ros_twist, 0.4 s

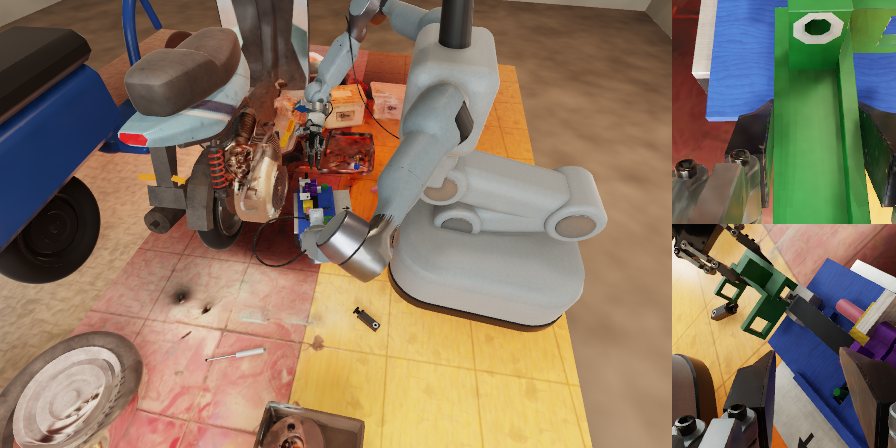R 395 -83 278, -18 81 -55, 75 -25 -62, 34. L 321 146 173, 24 -66 -71, -94 -34 0, 36. Camera 63 880 1126, 16 -63 -76, -97 -25 0

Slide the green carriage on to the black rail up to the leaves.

right_twist: {linear: {x: 0.001, y: -0.001, z: 0.001}, angular: {x: 0.00, y: 0.00, z: 0.00}}
right_gripper: {position: 0.034}
left_twist: {linear: {x: 0.004, y: -0.012, z: -0.018}, angular: {x: -0.01, y: -0.01, z: 0.00}}
left_gripper: {position: 0.000}
